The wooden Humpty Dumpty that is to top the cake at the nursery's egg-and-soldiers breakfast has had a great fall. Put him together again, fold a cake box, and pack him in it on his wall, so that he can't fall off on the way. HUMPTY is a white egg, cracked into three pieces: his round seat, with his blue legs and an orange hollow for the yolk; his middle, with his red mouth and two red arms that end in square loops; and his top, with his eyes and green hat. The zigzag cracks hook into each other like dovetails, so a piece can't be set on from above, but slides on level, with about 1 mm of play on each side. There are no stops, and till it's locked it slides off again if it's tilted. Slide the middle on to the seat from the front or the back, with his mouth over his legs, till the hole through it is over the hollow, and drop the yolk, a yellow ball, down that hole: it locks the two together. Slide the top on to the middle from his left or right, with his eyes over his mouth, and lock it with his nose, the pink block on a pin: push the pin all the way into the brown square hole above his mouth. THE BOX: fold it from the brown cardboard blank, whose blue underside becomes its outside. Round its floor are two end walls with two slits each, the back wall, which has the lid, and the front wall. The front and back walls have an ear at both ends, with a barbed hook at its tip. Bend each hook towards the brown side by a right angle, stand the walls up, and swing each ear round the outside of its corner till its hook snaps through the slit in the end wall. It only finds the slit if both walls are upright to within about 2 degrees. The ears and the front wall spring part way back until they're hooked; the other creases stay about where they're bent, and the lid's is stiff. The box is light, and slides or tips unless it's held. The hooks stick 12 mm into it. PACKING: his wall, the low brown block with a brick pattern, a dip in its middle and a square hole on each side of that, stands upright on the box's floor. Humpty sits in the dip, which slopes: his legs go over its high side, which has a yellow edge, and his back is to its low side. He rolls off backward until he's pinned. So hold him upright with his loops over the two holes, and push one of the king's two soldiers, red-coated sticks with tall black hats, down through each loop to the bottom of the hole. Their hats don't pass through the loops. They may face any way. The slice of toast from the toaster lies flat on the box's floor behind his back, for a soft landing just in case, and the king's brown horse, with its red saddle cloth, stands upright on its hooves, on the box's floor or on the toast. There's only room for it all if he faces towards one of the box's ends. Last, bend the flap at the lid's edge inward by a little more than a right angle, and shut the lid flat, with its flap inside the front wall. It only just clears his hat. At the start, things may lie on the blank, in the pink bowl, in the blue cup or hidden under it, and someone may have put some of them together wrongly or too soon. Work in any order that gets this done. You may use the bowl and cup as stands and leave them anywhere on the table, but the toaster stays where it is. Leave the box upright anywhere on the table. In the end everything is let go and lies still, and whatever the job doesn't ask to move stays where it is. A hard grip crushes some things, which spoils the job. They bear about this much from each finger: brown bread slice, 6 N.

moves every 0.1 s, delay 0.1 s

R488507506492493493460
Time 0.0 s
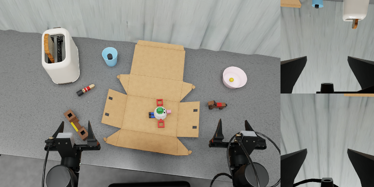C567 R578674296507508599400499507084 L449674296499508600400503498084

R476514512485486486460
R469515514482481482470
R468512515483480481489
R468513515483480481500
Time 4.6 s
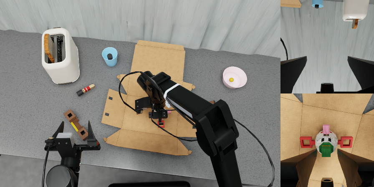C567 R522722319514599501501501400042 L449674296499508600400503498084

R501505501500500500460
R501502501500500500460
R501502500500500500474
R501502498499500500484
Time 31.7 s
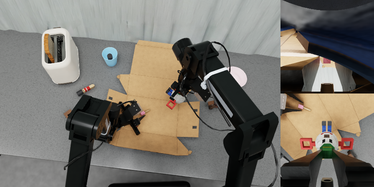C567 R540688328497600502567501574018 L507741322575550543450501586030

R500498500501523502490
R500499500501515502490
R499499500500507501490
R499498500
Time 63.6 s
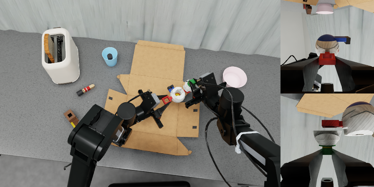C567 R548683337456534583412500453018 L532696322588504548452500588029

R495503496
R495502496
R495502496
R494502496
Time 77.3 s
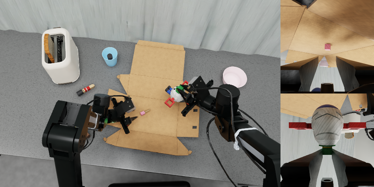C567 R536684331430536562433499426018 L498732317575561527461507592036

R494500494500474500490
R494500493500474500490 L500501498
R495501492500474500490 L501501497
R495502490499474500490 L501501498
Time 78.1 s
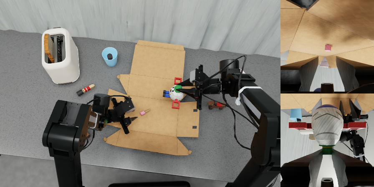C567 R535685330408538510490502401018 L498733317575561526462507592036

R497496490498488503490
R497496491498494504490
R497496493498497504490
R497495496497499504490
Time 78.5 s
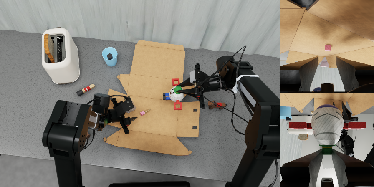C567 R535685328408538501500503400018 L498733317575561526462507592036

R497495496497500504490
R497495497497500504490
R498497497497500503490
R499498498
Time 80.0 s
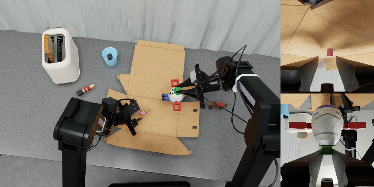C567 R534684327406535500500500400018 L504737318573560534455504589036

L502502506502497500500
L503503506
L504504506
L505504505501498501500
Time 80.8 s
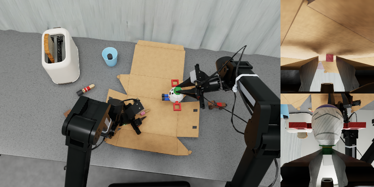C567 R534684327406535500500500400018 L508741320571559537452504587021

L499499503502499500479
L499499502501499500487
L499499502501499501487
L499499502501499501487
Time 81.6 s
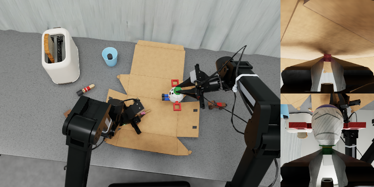C567 R534684327406535500500500400018 L508741321571559538451502587014

hold
hold
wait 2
L501479500500502499490
L501458500
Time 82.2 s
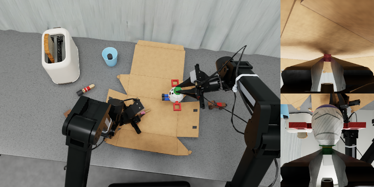C567 R534684327406535500500500400018 L507739321570560538451503587014

L506448507500513499490
L508454510499523500490
L506455505498526499490
L504453497498525498490
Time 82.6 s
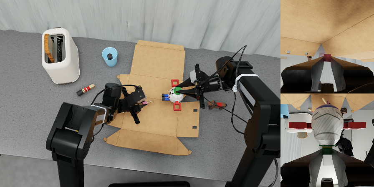C567 R534684327406535500500500400018 L510720327577558528466501594014

L502450493499522495490
L501449492499519493490
L508459492499515494490
L517469492499511495490
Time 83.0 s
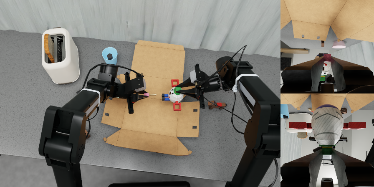C567 R534684327406535500500500400018 L511698327585552506492501600014

L521485493499506497490
L521494496499503498490
L515499499
L511500501
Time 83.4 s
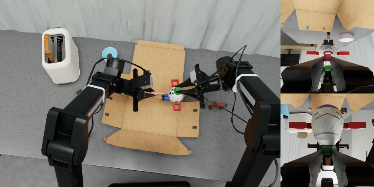C567 R534684327406535500500500400018 L519694325587550501499501600014

L505502501
L502501502
L501502501
L501502501
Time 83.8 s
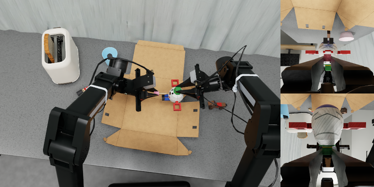C567 R534684327406535500500500400018 L520694325587550501498501600014

hold
hold
hold
hold
hold
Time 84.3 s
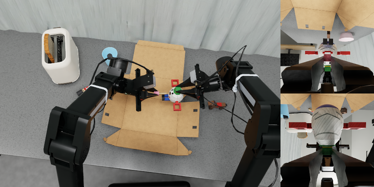C567 R534684327406535500500500400018 L520695325587550501498501600014

hold
L502501500500500501490
L505501501500500503490
L505502501500500503490
L505502500
L505502500
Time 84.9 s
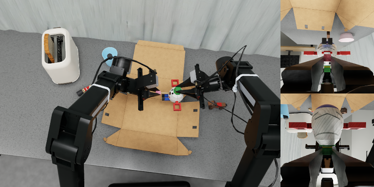C567 R534684327406535500500500400018 L522695326586552501498501600014

L505501500
L506500500
L507500501
L506500501
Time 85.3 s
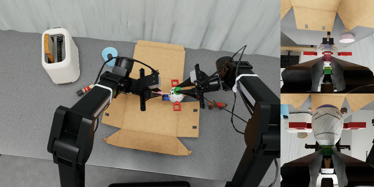C567 R534684327406535500500500400018 L524695325585552501498501600014

L506500501
L507500501
L506500500
L506500500
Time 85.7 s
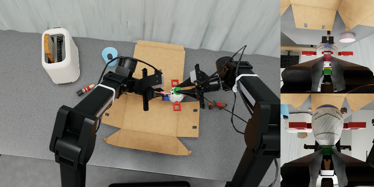C567 R534684327406535500500500400018 L527695325585552501498501600014

L507500501
L506500501
L506500500
L507500501
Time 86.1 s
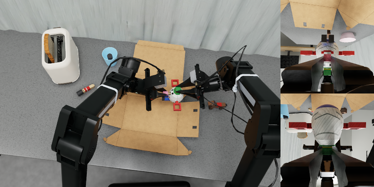C567 R534684327406535500500499400018 L529695325585552501498501600014

L507500501
L503500501
hold
hold
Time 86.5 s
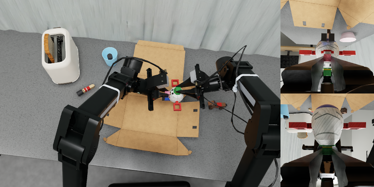C567 R534684328406535500500500400018 L530695326585552501498502600014

hold
hold
L501500500500500500517
L501500500500500500517
L500500500500500500513
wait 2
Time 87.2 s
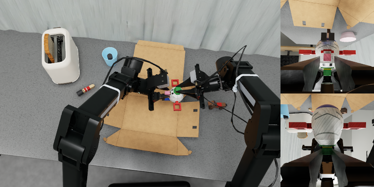C567 R534684328406535500500500400018 L531695326585552501498501600029

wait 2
L478489502500499500500
L457478503500497500500
L444480512500489500507
L444489518501482499507
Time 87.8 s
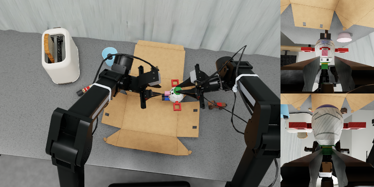C567 R534684328406535500500500400018 L520691328585553505493502600031

L445498522500478499500
L445497526501475499500
L444496528502474500500
L444495528502474500500
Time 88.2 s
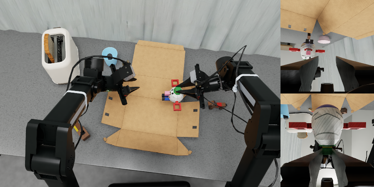C567 R534684328406535500500500400018 L495690337579553533461501592036

L443496528502474499500
L443496528501474499500
L443496528501474499500
L443495528502474500500
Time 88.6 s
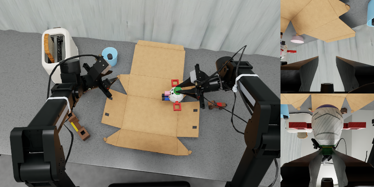C567 R534684328406535500500500400018 L473690347563552557432501573036

L442495527502474500500
L442495527502474500500
L441497527501474499500
L441497528501474499500
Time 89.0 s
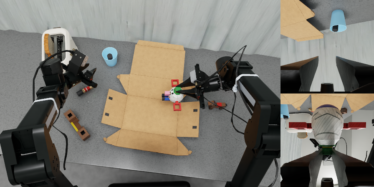C567 R534684328406535500500500400018 L450690357540552575412501547036

L440496528502473500500
L440496527502473500500
L440496527502473500500
L439496526502473500500
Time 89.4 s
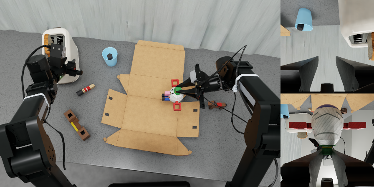C567 R534684328406535500500500400018 L427689367513551585401500514036

L447496523502477500500
L453496519502480500500
L466497514501485499500
L475498510500488499500
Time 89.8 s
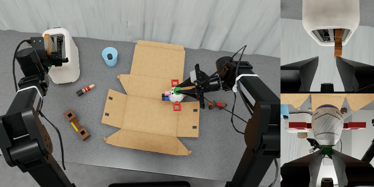C567 R534684328406535500500500400018 L408689375490550586401500489036

L487499505500493500500
L495500501
hold
hold
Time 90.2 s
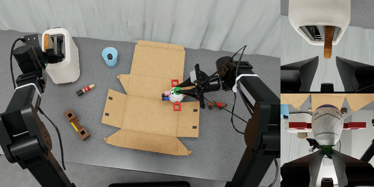C567 R534684328406535500500500400018 L405689376486550585401501483036

hold
L498504509
L497508516
L498509518
L498506515
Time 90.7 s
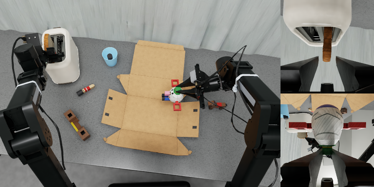C567 R534684327406535500500500400018 L404692380485550585401500483036

L499504512
L500503506
L500503505
L499502507
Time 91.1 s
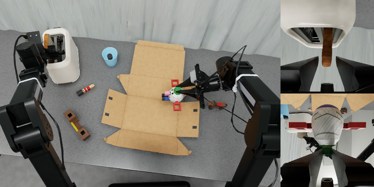C567 R534684327406535500500500400018 L404693383485550585401500483036

L499503507
L500504507
L500504507
L500503505
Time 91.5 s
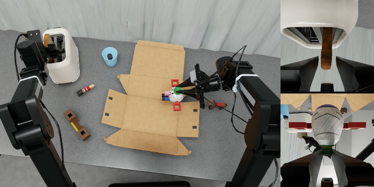C567 R534684327406535500500500400018 L403694386485550585401500483036

L500502503500500500495
L500500501500500500495
L501500501500500500495
L501500501500500500495
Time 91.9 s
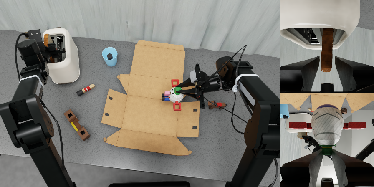C567 R534684327406535500500500400018 L403695386485550585401500483031

L501500501500500500495
L500500501500500500495
L500500500500500500495
L500500500500500500495
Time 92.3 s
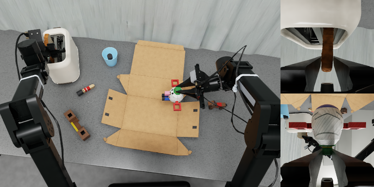C567 R534684327406535500500500400018 L403695387485550585401500483024

L500500500500500500495
hold
hold
hold
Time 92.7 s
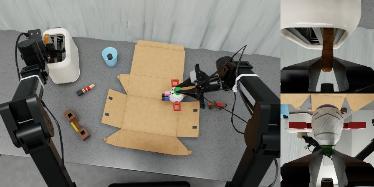C567 R534684327406535500500500400018 L403695387485550585401500483019

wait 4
L500500500500500500495
L500500500500500500495
hold
hold
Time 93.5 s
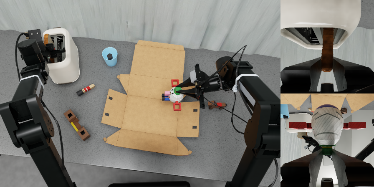C567 R534684327406535500500500400018 L403695387485550585401500483016

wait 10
R510502497501502500490 L500485500
R521504494501505500490 L500470499
R528506492501506499490 L500459499
R529505493501506499490 L499453500
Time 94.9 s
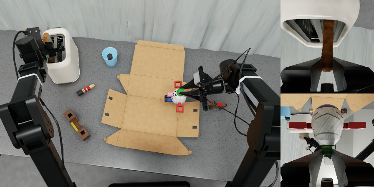C567 R540685326406535505494500400018 L403687387485551585401500483015

R527505491501505499490 L502457498
R527506490501505499490 L505462495499500498500
R528506490501506499490 L517458488497499493500
R528506491500506499490 L529454481496498489500
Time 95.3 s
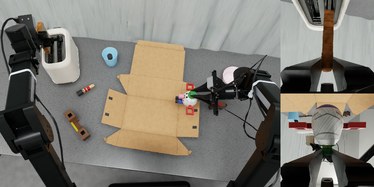C567 R549686324407535512488501401018 L404674386486552584402502482015

R517503494500503499490 L537453477495497487500
R506502495 L538454476495496486500
R500502496 L540462473493496484500
R500502497 L542467471492495483500
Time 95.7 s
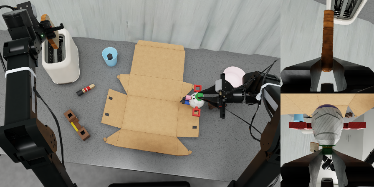C567 R555687323408535516483502401018 L421655378494559581404520478015

R500502497 L547474469492495482500
R500502497 L549480467492495481500
R500502498 L550489467491495480500
R500502498 L551495467491494480500
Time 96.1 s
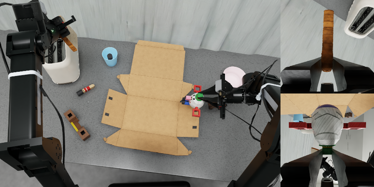C567 R555687322408535516484501401018 L441647367504567574413539470015

L552505467492494479500
L552511468492495479500
L550514471493495480500
L549515473494494481500
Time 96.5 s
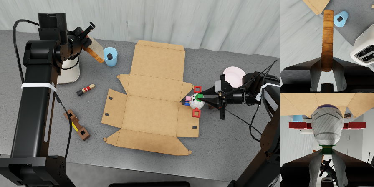C567 R555687322408535515484501401018 L462652355518573566427555460015

L547519474495494481500
L546521475495494481500
L544524477496495482500
L543527479496495483500
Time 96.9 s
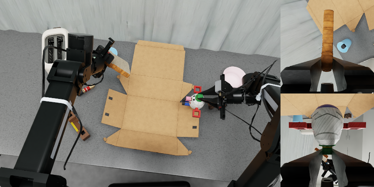C567 R555687322408536515484501401018 L481663344531573561444566450015

L539531481497495484500
L537534482497495484500
L536535484497495485500
L536535485498496485500
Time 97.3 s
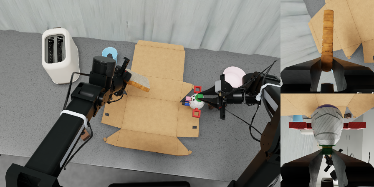C567 R555687322408536515484501401018 L496679335541571557459570442015

L534538487499496486500
L531542488498496487500
L528543490499496488500
L526544491499496489500
